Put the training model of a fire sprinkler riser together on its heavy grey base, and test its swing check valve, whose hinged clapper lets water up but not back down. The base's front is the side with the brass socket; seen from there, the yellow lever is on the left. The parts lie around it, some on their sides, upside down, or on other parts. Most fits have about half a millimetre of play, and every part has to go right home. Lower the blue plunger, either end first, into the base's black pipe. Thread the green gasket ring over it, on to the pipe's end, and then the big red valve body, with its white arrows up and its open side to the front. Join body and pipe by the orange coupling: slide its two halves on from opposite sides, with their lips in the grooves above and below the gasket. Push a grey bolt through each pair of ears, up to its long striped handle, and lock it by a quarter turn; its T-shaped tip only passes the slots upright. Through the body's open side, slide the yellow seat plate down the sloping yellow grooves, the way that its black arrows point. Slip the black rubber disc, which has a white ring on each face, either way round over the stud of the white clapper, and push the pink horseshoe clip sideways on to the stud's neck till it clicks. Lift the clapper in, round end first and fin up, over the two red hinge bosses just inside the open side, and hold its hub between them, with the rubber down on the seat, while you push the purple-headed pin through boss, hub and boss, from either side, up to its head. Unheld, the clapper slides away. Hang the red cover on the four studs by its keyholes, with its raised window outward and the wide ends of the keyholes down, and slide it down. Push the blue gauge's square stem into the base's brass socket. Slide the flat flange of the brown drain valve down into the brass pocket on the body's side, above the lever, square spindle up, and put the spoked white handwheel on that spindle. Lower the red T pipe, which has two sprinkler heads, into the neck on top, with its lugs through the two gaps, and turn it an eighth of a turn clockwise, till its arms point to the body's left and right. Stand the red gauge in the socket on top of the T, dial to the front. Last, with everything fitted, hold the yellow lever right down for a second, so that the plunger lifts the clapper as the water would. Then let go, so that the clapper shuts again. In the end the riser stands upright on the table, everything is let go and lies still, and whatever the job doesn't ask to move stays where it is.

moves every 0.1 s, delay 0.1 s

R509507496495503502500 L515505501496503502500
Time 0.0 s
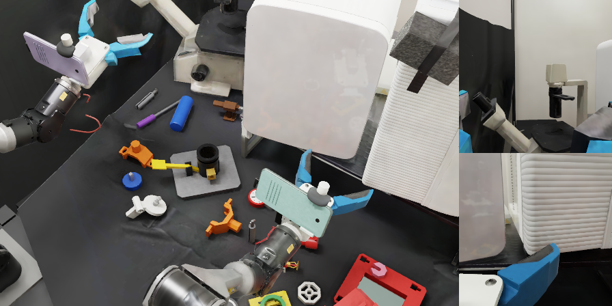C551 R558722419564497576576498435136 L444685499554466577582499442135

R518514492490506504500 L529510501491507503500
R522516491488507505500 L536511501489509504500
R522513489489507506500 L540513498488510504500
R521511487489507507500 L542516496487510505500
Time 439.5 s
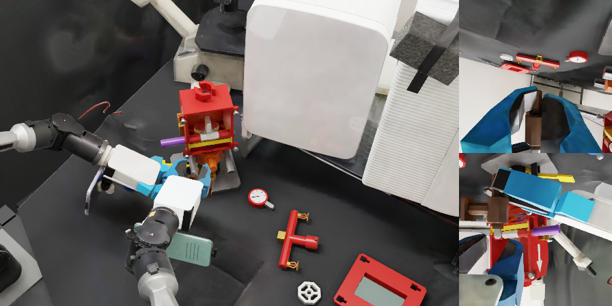C551 R481726422513548587402495518030 L481747417586547480513519597012

L501495493498501498490
L501494495
R499494487 L500495496
R498487475 L500497497
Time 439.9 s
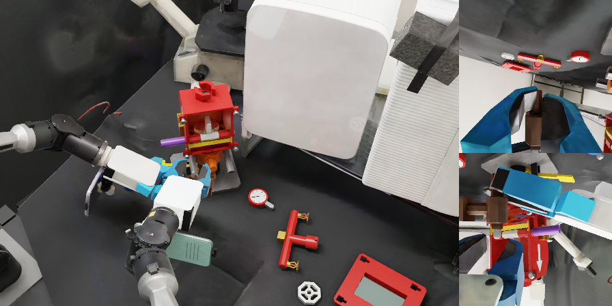C551 R480725422513548587402495517030 L481747416586546479513520597012

R500483472500504505500 L500498498
R507484475499509510500
R509490486498512514500 L485499503
R509495494499513517500 L470500505501499500490
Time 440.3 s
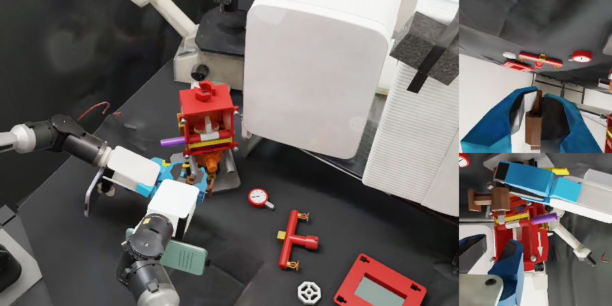C551 R480719415514547587403489521030 L480746415586545478514521597012

R507500498499510514500 L469501504
R507504500499509513505 L468497507503498500490
R507507502498509512505 L466491511504496500490
R509508503498510514500 L463486514505495500490
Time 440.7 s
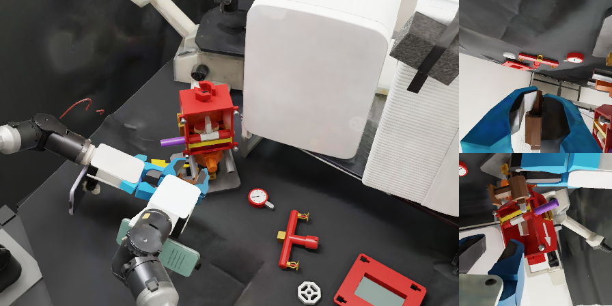C551 R481716414515548586409472531034 L470744419588544482511519598012

R507508503498508510500 L474491510503497500490
R507510504498508510500 L477490513503495501490
R506510505498508511500 L476487518504492501490
R507511506498510513500 L472482524505490501490
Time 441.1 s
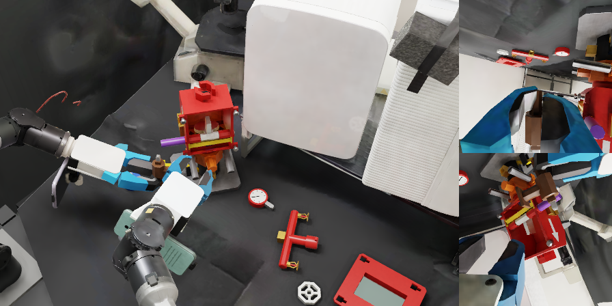C551 R483716414517550585415463538034 L462740423589544488506515599012

R504509505498507509500 L480487518503493501490
R503509507499507510505 L484486522504493500490
R505511507499507511505 L484483527505491500490
R506512508499508513500 L482478534506489499490
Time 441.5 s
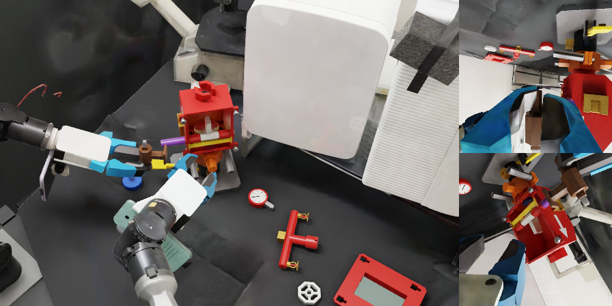C551 R486718415519552583425453546039 L455734431590543499497509600012

R503510507499506510500 L487484526504491500490
R503511508499506511500 L493487529504493499490
R504512509500507512500 L497488536504493499490
R505514510500508514500 L498486544505493499490
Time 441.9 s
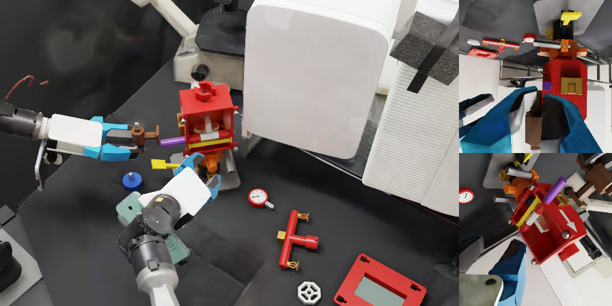C551 R488720417519554582434446551039 L453729438591541507490505599012

R506517511500509514500 L506495545504492499490
R507518511499508513500 L512503540503492499490
R506518510499507512500 L515509534502493499490
R505516509500505510500 L515509527502495499490
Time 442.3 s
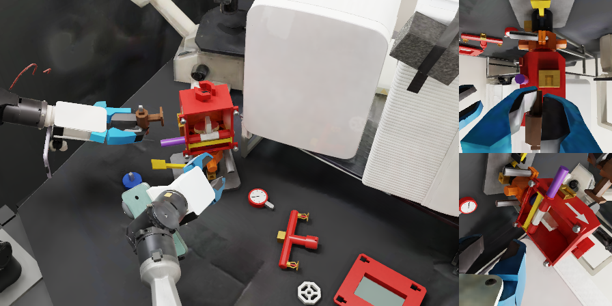C551 R491724419520556580447437557039 L455727449591540514484501599012

R503513508500504508500 L513508522502495499490
R501511506500503506500 L509506517501496500490
R500512503499501503500 L508507513501497500490
R499510502 L507508510
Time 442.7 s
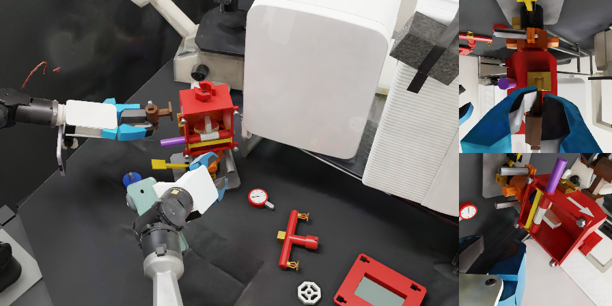C551 R492725421520556581454433558039 L459729454591538518481499598012

R499510502 L508509509
R500510501 L508510508
R500510501 L507510508
R499509501 L507510508
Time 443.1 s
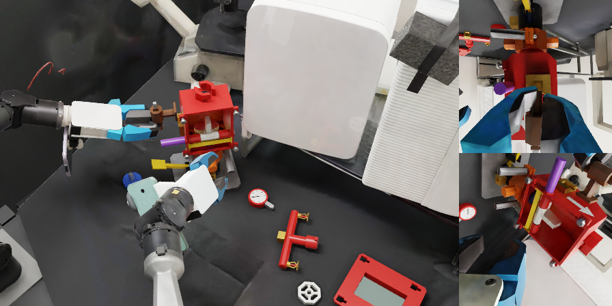C551 R492726421519556581455432558039 L462730454591537518481498598012

R499506500 L505508507
R500503500 L503506507
L501505506
L501505505
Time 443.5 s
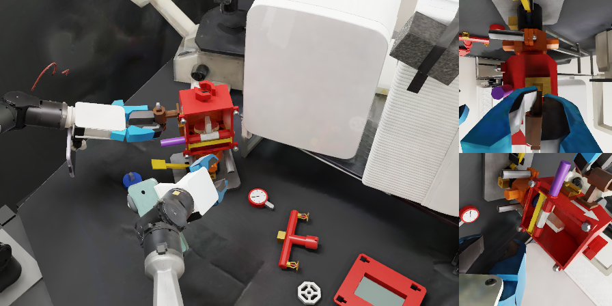C551 R492728421519557580455433559039 L463731455591537518481499598012

L501505506
L501505506
L500504505
L500502503
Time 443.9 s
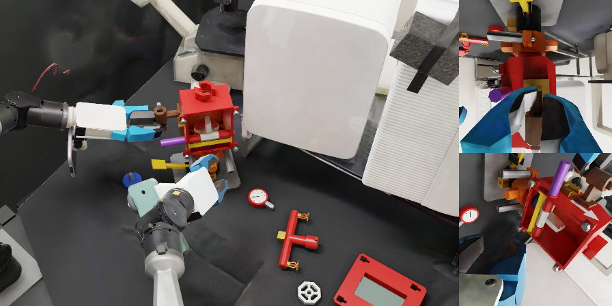C551 R492728421519557580455433559039 L463732456591538519480499598012

hold
hold
hold
L501502499497500501490
L501505497494499502490
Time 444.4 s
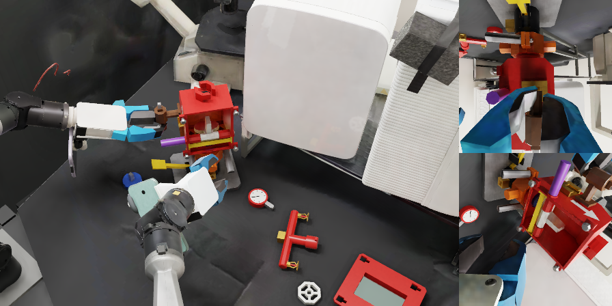C551 R492728421519557580455433559039 L463733456590538519480499598012

L501505498495499501490
L500503499497500501490
hold
hold
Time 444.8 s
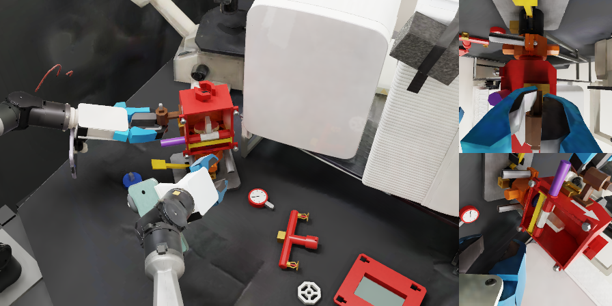C551 R492728421519557580455433559039 L464734456590540518479504598012

hold
hold
hold
hold
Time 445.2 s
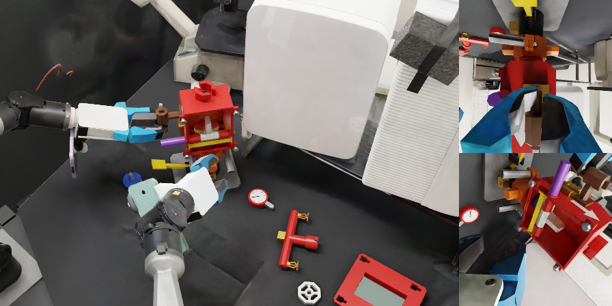C551 R492728421519557580455433559039 L464734456590540518479504598012

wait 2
L500501499
L499502499
L499503499
L500504499
L500506499
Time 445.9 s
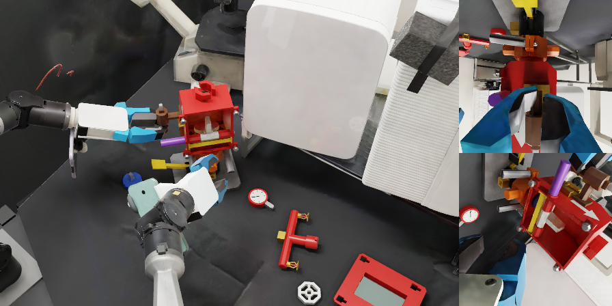C551 R492728421519557580455433559039 L464734456590540518479503598011

L500507499
L500506499
L500507499
L500508500
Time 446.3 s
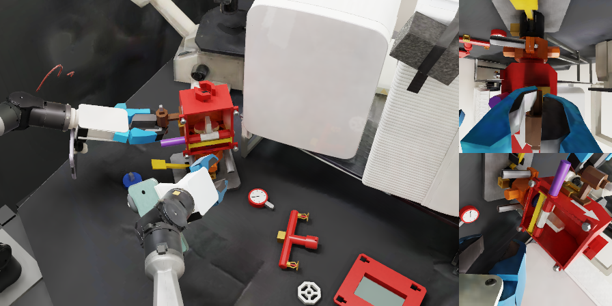C551 R492728421519557580455433559039 L464735455590540517480503598011

L500510500
L499512500
L499514501
L499517501
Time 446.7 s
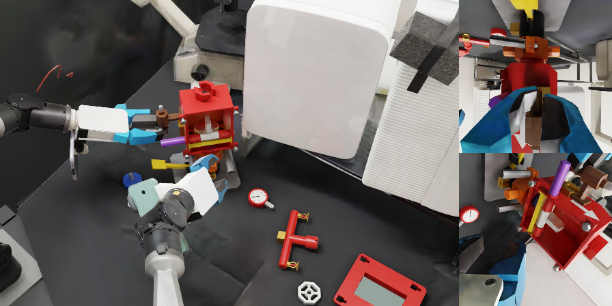C551 R492728421519557580455433559039 L464735455591539518480503598011

L499520501
L499519501
L500500500500500500490
hold
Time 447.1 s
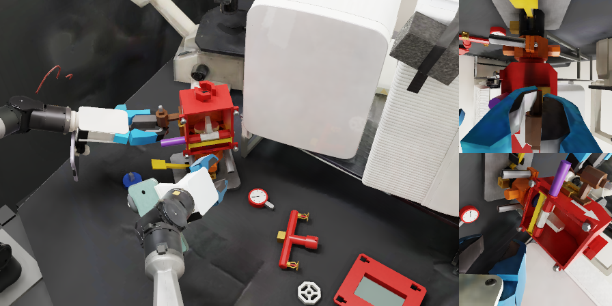C551 R492728421519557580455433559039 L464735455591537518480503598011

L500502500
L500502500
L500502500
L500502500
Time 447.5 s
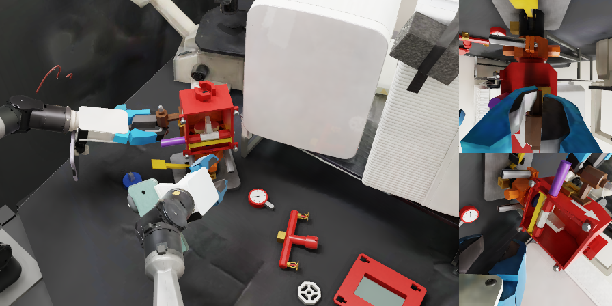C551 R492728421519557580455433559039 L464735455591538518480503598011

L499501501499500502490
L498500502499500504490
L498500501499500503490
hold
hold
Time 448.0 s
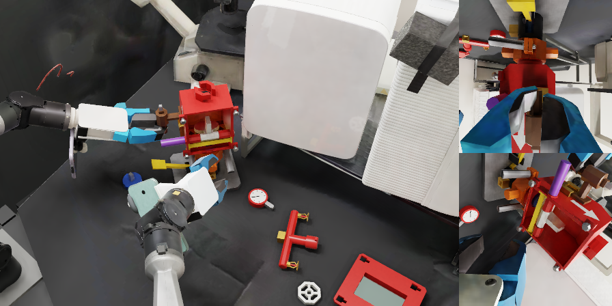C551 R492728421519557580455433559039 L463735456590541517480504598011

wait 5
L501500500
L501502500
L501504500
L501506500
L501508500
